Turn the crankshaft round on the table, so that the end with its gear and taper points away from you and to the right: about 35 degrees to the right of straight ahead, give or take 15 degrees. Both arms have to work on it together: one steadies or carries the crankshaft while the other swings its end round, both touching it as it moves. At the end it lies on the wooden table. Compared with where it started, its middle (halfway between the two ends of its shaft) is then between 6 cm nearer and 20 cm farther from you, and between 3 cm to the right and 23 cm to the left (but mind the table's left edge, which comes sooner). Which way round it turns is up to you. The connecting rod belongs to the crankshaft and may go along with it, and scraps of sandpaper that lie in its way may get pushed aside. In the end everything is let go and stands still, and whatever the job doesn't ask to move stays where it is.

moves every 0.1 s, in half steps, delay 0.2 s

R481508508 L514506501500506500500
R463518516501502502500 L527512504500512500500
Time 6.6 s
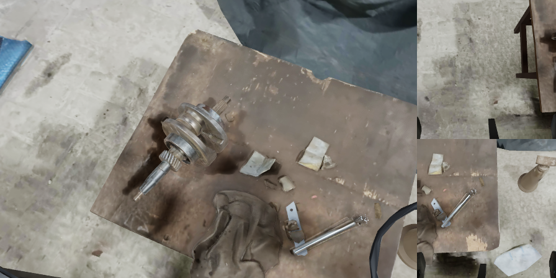C566 R570600254520587546591501458099 L413603328521589540590499456098

R444526523 L543520504500520500500
R435522522503510501500 L553526505500526500500
R432522521503514501500 L559530504500530500500
R458512511504516500500 L545522503500524500500
R461514512504518500495 L546520500499524498500
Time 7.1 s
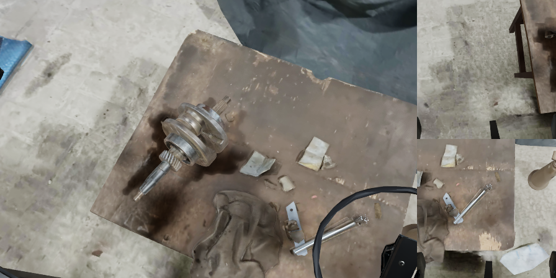C566 R560606260516588545592503462099 L418606329524589538585500448098

R455516518505516497495 L553522501501528497500
R437522523504514500500 L563526502501532497500
R462512514504516500500 L549522498499526498500
R463512516504518500500 L549522498499526498500
R455518522506516499500 L555522500499530498500
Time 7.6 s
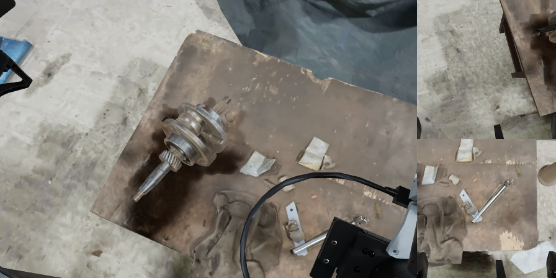C566 R547612264516589543592503460094 L427610330529589535576501435098

R440530528503514501500 L564528500499536498500
R463524520500514500500 L547524499498528496500
R462526523502516499495 L548522497498528496500
R454526528504516500495 L554522498500532496500
R439532531503514501500 L564528497501538497500
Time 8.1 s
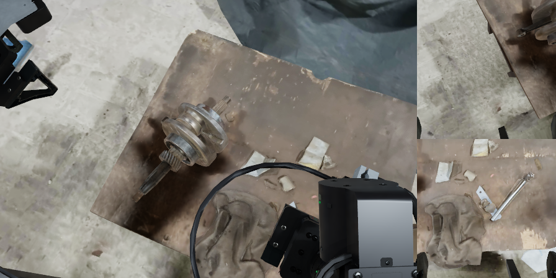C566 R536617269516589543590504457093 L436614331533589530565501424098

R440536532501516502500 L566532496499540498500
R440536532501516502500 L566532496499542498500
R446532530503516501500 L562528496498540496500
R444532531503516501500 L563524498500540496500
R440530532504516500500 L567518498502542495500
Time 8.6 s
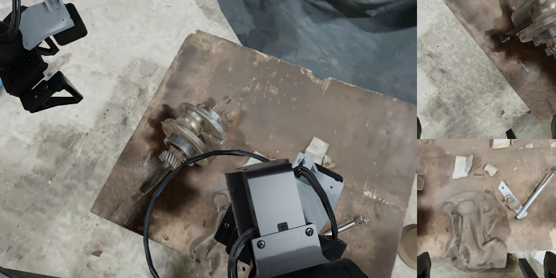C566 R522624275516590541589505454090 L446620332538590522548501412098

R449522532505514502500 L561510499503538494500
R447518536508514502494 L563506502505542493500
R442512540511514503494 L565504503506544490500
R449504537511512503500 L558500502506538490500
R446506539511512503500 L562506501504540491500
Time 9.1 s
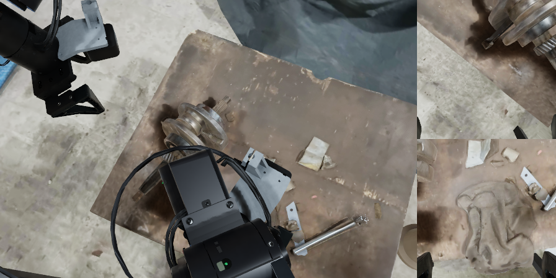C566 R510633279517591538586504450085 L455627332541591511528499404098

R442504543511514503500 L566506500506544490500
R452498537511512503500 L555502500504536491500
R451504536509512504495 L554506498504540491500
R446506539511512503495 L559504500504544491500
R432510546511510503500 L564510497502550492500
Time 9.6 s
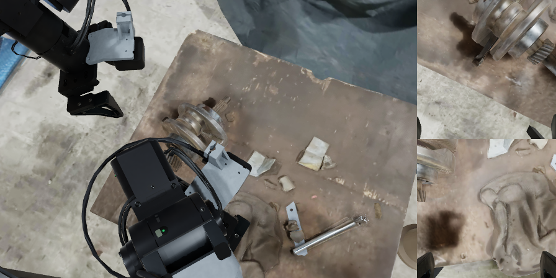C566 R499639283518592536584505446083 L463631333543590503506500400098

R430518543509512504500 L567518493502554492500
R433516543510512506500 L565518494502556492500
R437512543510514506500 L563514495504556491500
R455502534509510504500 L549504494503542489500
R462500530509510504494 L543504495503540489500
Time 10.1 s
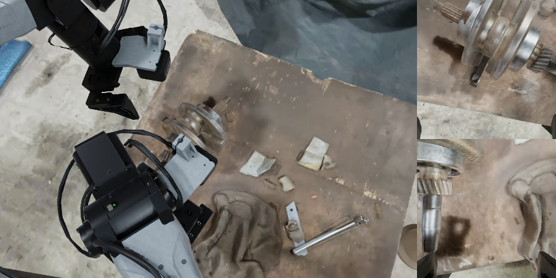C566 R487646289517592535582507443080 L473637334542590490478500402098

R464500526509510504494 L540500494501538490500
R464500526508508502500 L543504495501536490500
R467502523507506501500 L539508492501534490500
R470500521507506501500 L535504493500530491500
R476498518507506501500 L532500492500526491500
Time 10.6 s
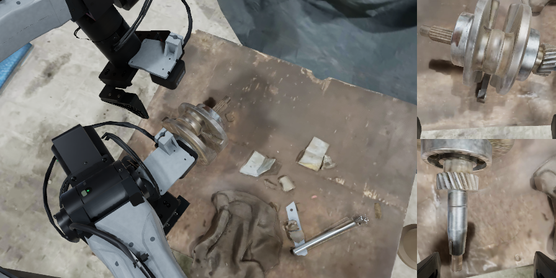C566 R479649293516592536579510439074 L478640335540590482457501410098

R479496516507506501500 L530500493500524491500
R481496515506506499500 L529502491500522491500
R482496517504506500500 L527502492500522491500
R480496518504504500500 L527502492498520492500
R484496513506504499500 L525502491498518492500
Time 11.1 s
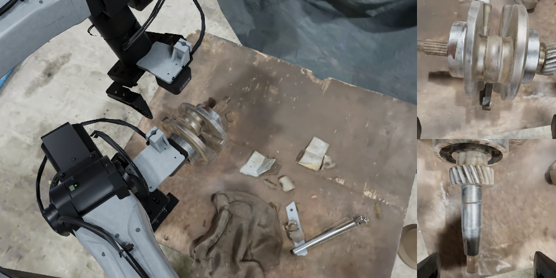C566 R475651295515592536577512438074 L481641335537590478446502416098

R487494509506502499500 L523500492498512492500
R490492507506502499500 L519498489498510492500
R493492508 L518494490498506492500
R495492507 L517496489496506493500
R495492507 L517496489496504493500
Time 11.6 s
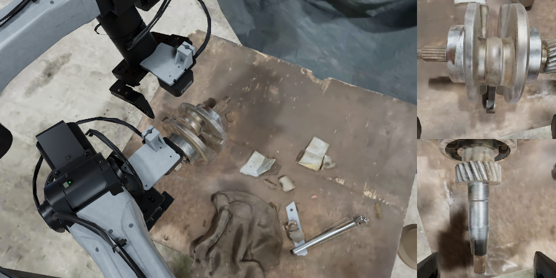C566 R474652296515592536577512437074 L482642336536590476440503420098

R495492507 L517496489496504493500
R495492507 L517496489496504493500
R495492507 L516496487494504494500
R495492507 L516496487494504494500
R498494505 L516496487496504493500
R500498504 L517496489496504493500
L514496488495504496500
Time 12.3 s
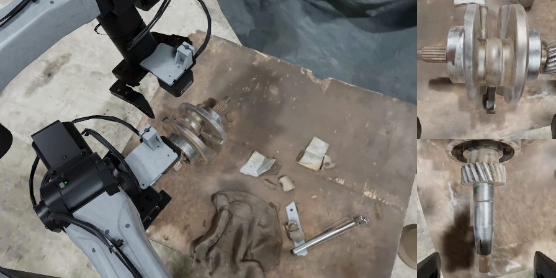C566 R473651297516591538577513437074 L483642335537590476440503420098

L514496488495504496500
L517496489497504495500
L517498489497504495500
L515498490497504495500
L515498490495504496500
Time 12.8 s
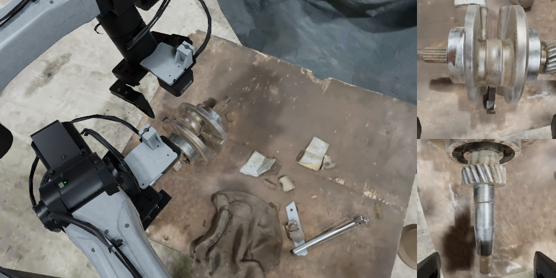C566 R473651297516591538576513437074 L483642335537590476440503420098

L512498489495504496500
L516498491497504495500
L515500490497504495500
L513500491497504495500
L512500489495504496500
L512500489495504496500
L512500489495504496500
L513500491497504495500
R496512502 L522500477495504496500
R493524504 L525500462492504498500
R497536506 L531512456490506499500
R499542510 L529518461492504498500
R506544506 L525518471492502498500
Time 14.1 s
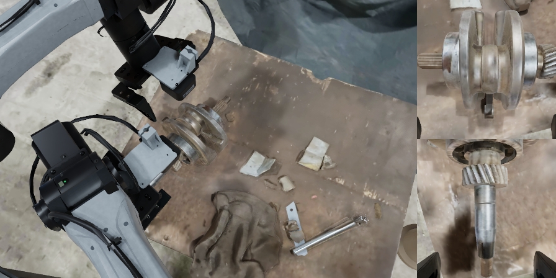C566 R472652298516591538576513437074 L484643333535590474438501422098

R512546500494500497500 L520514473492500498500
R514538497494500497500 L519502481495500496500
R512534498 L516502480494500497500
R513532500 L517502482495500496500
R513536500 L517506482495500496500
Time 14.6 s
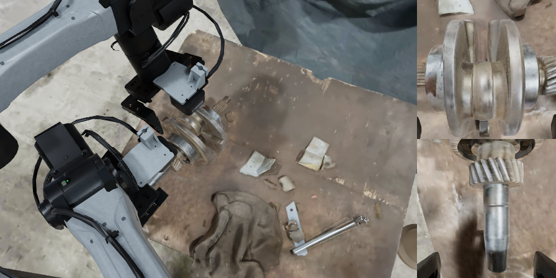C566 R471656300515591539576514437074 L487647330533590472437499423098

R516540500494498497500 L516508480494500497500
R517534498494498497500 L515500481494500497500
R520530498494498497479 L515498485495498496484
R520526498494500497479 L515500485495498496484
R517526498495500498489 L512498484495500496492
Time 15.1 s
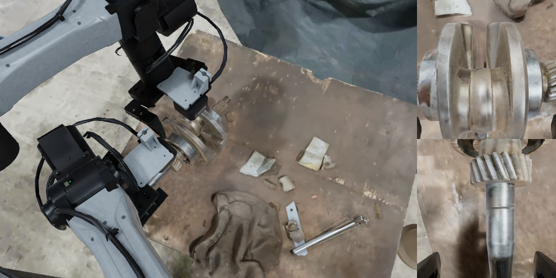C566 R470659301515591540576515437069 L488649329533590471436498423095

R517524498 L512494484495500496500
R516522496 L513490486497500495500
R516522496494500497500 L511490487497500495500
R516520496494500497500 L511490487495500496500
R516520496 L511490487495500496500
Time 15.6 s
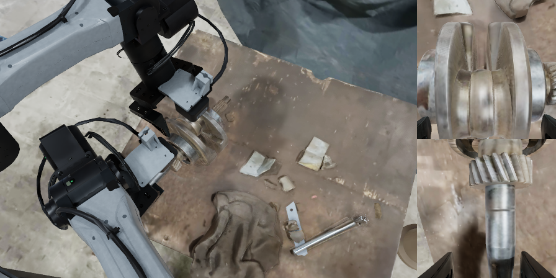C566 R471660301515590540576515437053 L488650328533590471437498423083

R516518496 L511490487497500495500
R516516496 L512490489496500493500
R516516496 L511490487497500495500
R516516496 L511488487497500495500
R516516496 L511488487497500495500
R514514497 L511488487497500495500
R508510498 L511488487497500495500
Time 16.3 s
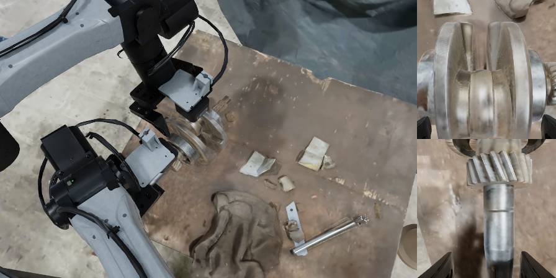C566 R472661301516591539576513437053 L488651328532590471437498423083

R502504499 L511488487497500495500
R499506498 L509488488497500495500
R501504497 L507488492
R499504498 L503488496
R499506498 L502488499
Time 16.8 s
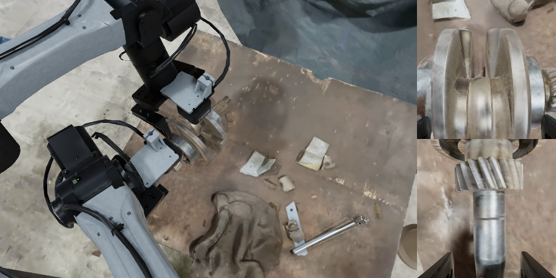C566 R473662301517591538576512437053 L489651327533589470437497423083

R499504498 L502488499
R499504498 L502486499
R499504498 L502486499
R499504498 L502488499
R499504498 L502488499
R499504498 L502486499
R499504498 L502486499
L502486499
L502486499
L502486499
L502486499
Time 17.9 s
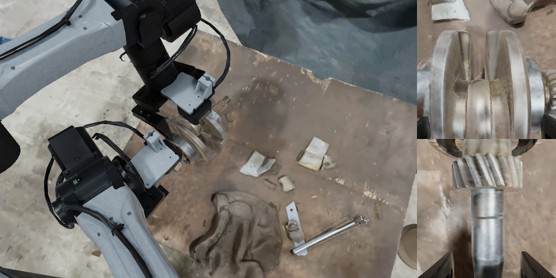C566 R473662300517591537577512437053 L489651327533589469437497423083

L502480499
L502474499
R500500500500500500463 L503474501500500496460
R500500500500500500463 L505474502502500495460
R500500500500500500482 L505478502502500495460
R497498504504498503495 L504478498500500496460
R496498502504498503495 L504478498500500496460
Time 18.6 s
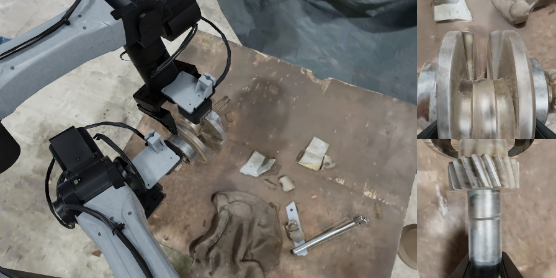C566 R473663300517591536577511437021 L489651327534589470437498423059

R496498502503500501494 L504478498500500496460
R500498496501494502504 L500478496500494496490
R502498492501488502500 L498478492500488496490
R510498476501474502500 L489476483498474496490
R518496465498464501500 L485474476496464497490
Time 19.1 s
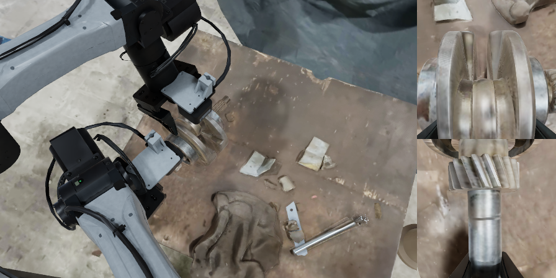C566 R473663300517591538577512438022 L489651327534589470437498422060

R524492457496454502500 L478472469496454500490
R530490450494448501500 L475472463494448501490
R532488446492444502500 L475474459493444499490
R532486446492444502500 L475476454493444499490
R532484451493442504500 L474476453491444500490
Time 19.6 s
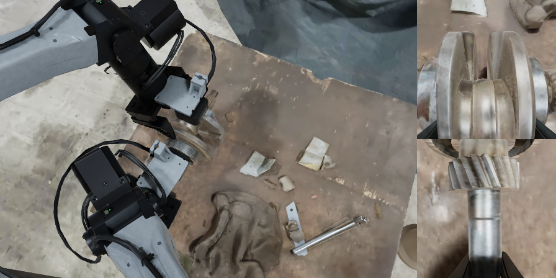C566 R478664296507590544590513459022 L487650326542589483458502409060

R532482453493442504500 L475478450491444500490
R532482458493442504500 L476478452491446500490
R532482462495442503500 L478478451493446499490
R533484468496442502500 L479476452493446499490
R535484472496442502500 L480476454495446498490
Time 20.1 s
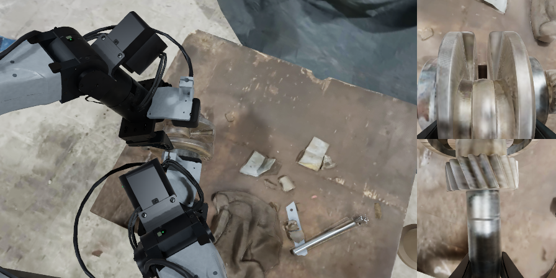C566 R486663289492591540599513492022 L483650321545589499494502400060

R534484479499442503500 L481476456495446498490
R535484485499442503500 L482476458496446497490
R534484491499442503500 L484476458496446497490
R533482498502444504500 L484476458498446496490
R532480505504444500500 L486476462497448495490
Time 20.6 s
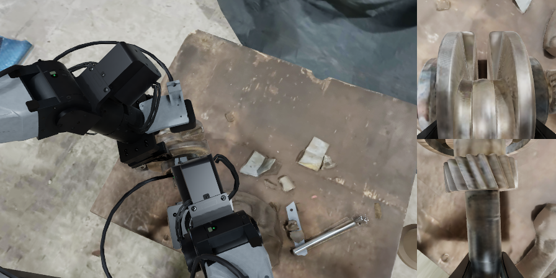C566 R494663287478592533595514527022 L480650316542590515530502405060

R532480512507444496500 L486476466499446494490
R531480524511444494500 L486476471500446496490
R531482531514444492500 L488476474502444495490
R527482538519442489500 L489474476502444495490
R527480542520442487500 L490474478503442494490
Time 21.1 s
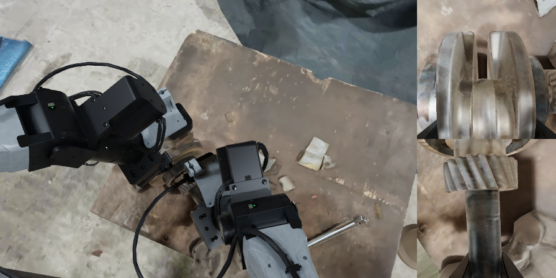C566 R501663288468592523581514557021 L478650311534590527560501420060

R526480547522442486500 L492474481503440494490
R522482554526442486500 L495474487503440494490
R521482559527442487500 L500472491505440493490
R521484564528444489500 L507470496507442492490
R519486569531444490500 L512470500508444493490
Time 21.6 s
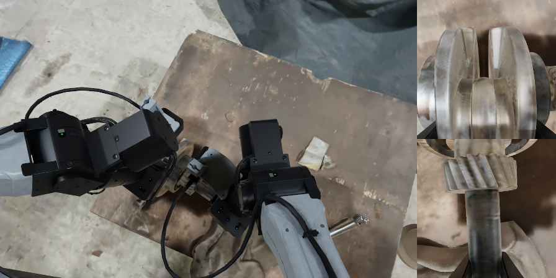C566 R506663293465592517557506582022 L476651306521591536584502445059

R517486573533444489500 L513470502510444493490
R512486577535446490500 L515470506512444493490
R509486579536446492500 L514470508513444495490
R503486580537446493500 L514470513515444494490
R499484582538446495500 L514470513516446496490
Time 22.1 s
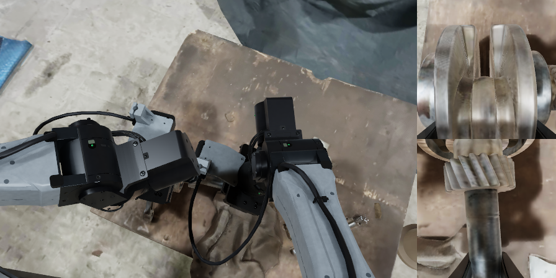C566 R509663301461591516528495596022 L476651303506592539598502479059

R495486583538446498500 L513472516519446497490
R491486584537448501500 L512472518520448498490
R488484582537450505500 L511476521520450498490
R485484577535456506500 L511478524521456500490
R484484568532464505500 L509480525521464500490
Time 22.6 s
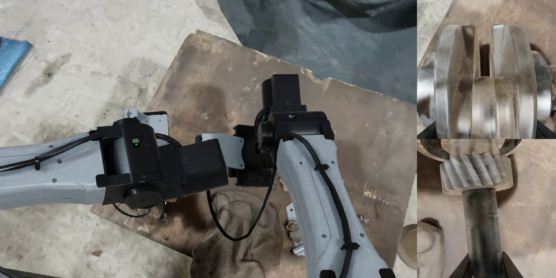C566 R509663312456588516495480598021 L477651301491592537599503516059

R484484563529470507500 L508482527521470500490
R486484558526476506500 L506482528521476500490
R486484553523480508500 L505484529520480503490
R487486551522484506500 L505484529520482503490
R489486547520488507500 L503484530518486504490
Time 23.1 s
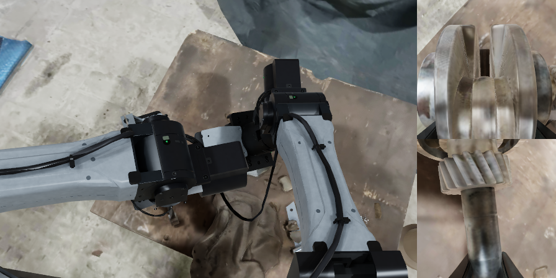C566 R507663318449585515475469592022 L479651301482592535592504538059

R489486547518488508500 L503484530518488504490
R487486548518488508500 L503484530518488504490
R488484545515492508500 L501484531518490504490
R491486539515496508500 L501484531518496504490
R492486536515500506500 L499484532516500505490
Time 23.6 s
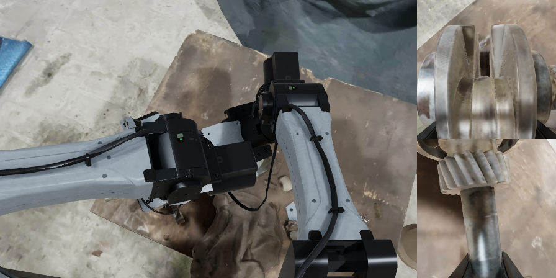C566 R505663321445583513466464587022 L480651301478592533588504548059

R493486533512502505500 L499484532516502505490
R495486532512502505500 L499484532516502505490
R495486532512502505500 L498484530516502505490
R495486532512502505500 L498484530516502505490
R495486532512504505500 L498484530516502505490
R495486532512504505500 L498484530516502505490
R495486532512504505500 L499484532516502505490
R495486532512504505500 L498484530516502505490
R495486532510504506500 L498484530516502505490
R495486532510504506500 L498484530516504505490
R495486532512504505500 L499484532516504505490
R495486532512504505540 L498484530516504505526
R495486532510504506540 L498484530516502505526
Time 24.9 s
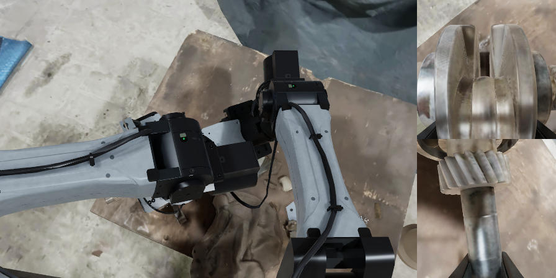C566 R505663322444582513465462585022 L480651301477592533586503550059

R495488516503504505533 L498484530516504505521
R494484510502502504512 L497490529514504504500
R494480510502502504506 L498492526512504505500
R494480510 L498492526512504505500
R493480508 L498492526512504505500
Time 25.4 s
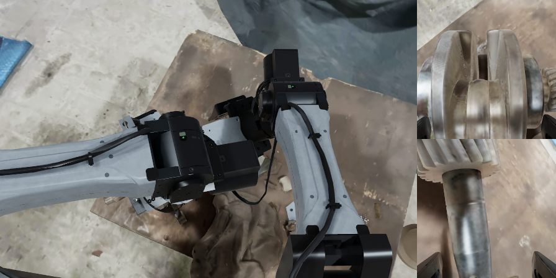C566 R505664325444581517465458584072 L480650302477591535586502551084

R495482507 L498492526512504505500
R505470504 L498474526512504505500
R517456502 L497456524514504504500
R542428502502506504500 L489438522513502500500
R560408502505510504500 L479428520513502495500
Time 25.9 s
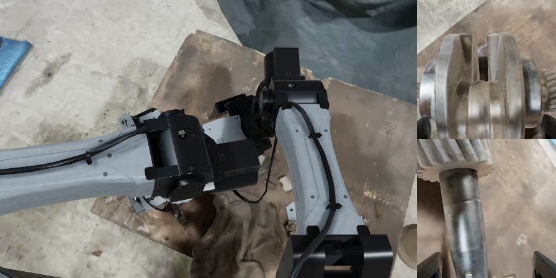C566 R506663326444581517465458584072 L479648302477591536587502550084

R560406506507512505500 L461432521515502490500
R547414506507512505500 L452432521517502486500
R529418507507510505500 L443446522517502489500
R517426507507508505500 L447466524513500495500
R507444505506506503500 L461484524512500500500
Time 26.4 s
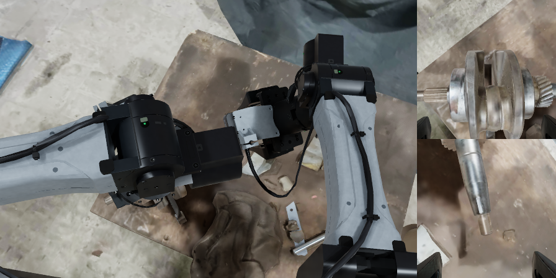C566 R518653325446582519473461588072 L474637302482590539587496549084

R506458503505506504500 L467490523510500501500
R503464501503506505500 L469492522510500501500
R503462501503506505500 L466488521509500500500
R504460503503506505500 L469486522511500499500
R502458504503506505500 L470486521511500499500
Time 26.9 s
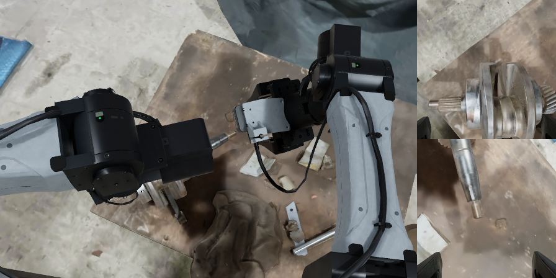C566 R522648325447582522475460588072 L469635303485590541587492549084

R500460504503506505500 L469490519510500501500
R499470503500506504500 L470492521510500501500
R498478501500504504500 L477492520510500501500
R496484502 L481492519510500501500
R496484502 L485492519508500502500
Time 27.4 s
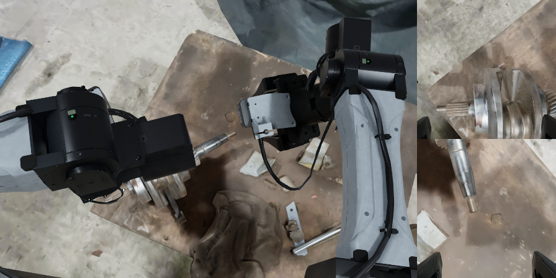C566 R523644326447581524477459588072 L465633303487590542587489549084

R496484502 L487494518509500504500
R496484502 L487494518509500504500
R496484500 L487494518509500504500
R494484501 L489494517508500502500
R494484501 L488494516508500502500
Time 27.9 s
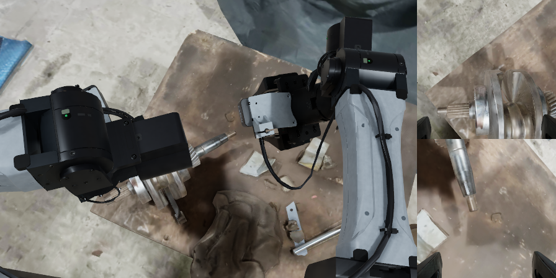C566 R523644326447581524477459588072 L465633304488590543587489549084

R494484501 L488494516508498502500
R494484501 L488494516508498502500
R496484500 L488494516508498502500
R494484501 L488494516508498502500
R494484501 L489494517508498502500
R496484500 L488496516506500503500
R494484501 L492496511
R494484501 L495498507
R494484501 L495498507
R494484501 L495498507
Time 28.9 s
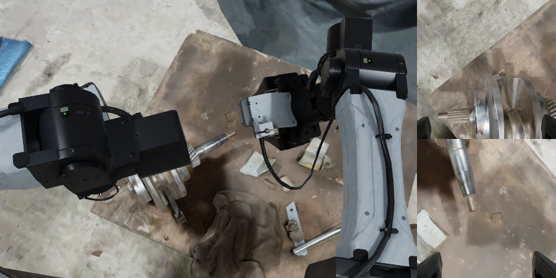C566 R523644326447581524477459588072 L464633305487589544587489549084

R494484501 L495498507
R496486500 L496498505
R496490500 L496498505
R495494498 L496498505
R496494500 L497498504
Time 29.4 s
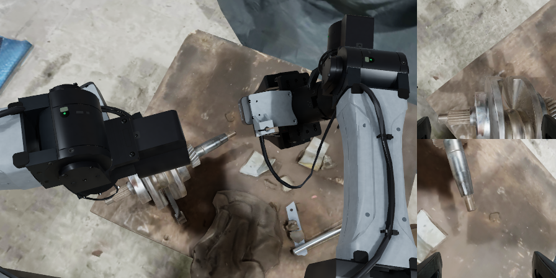C566 R523643326447581525478459588072 L463633305486588545587489549084

R496494500 L497498504
R496492500 L497498504
R495494498 L497498504
R496496500 L497498504
R495498498 L497498504
R495498498 L497498504
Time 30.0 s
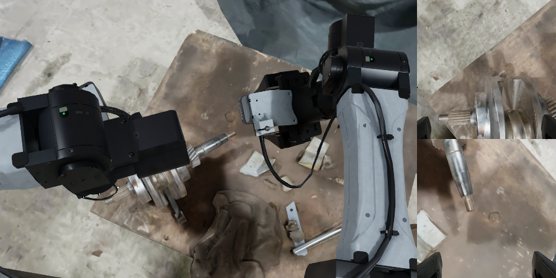C566 R523643326447581525478459589072 L463633305486588545587489548084

R495498498
R494498497
R495498498
R495498498
R495498498
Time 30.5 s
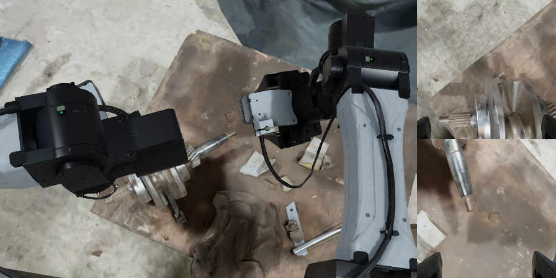C566 R523643326447581525478459589072 L463632306486588546587489548084

R495498498
R495498498
R494498497
R495498498
R495498498
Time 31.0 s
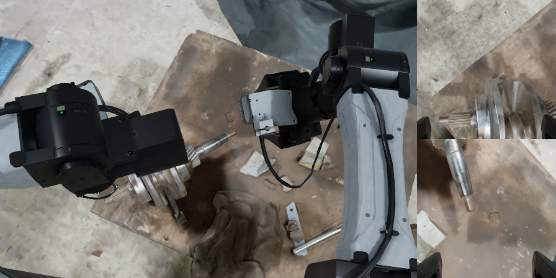C566 R523643326447581525478459589072 L463632306486588546587489548084

R495496498
R495496498
R495498498
R495496498
R495498498
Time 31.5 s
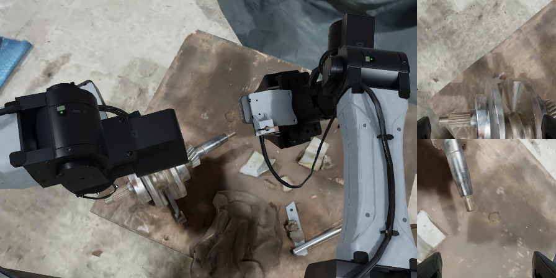C566 R523643326447581525478459589072 L463632306486588546587489548084

R495498498
done
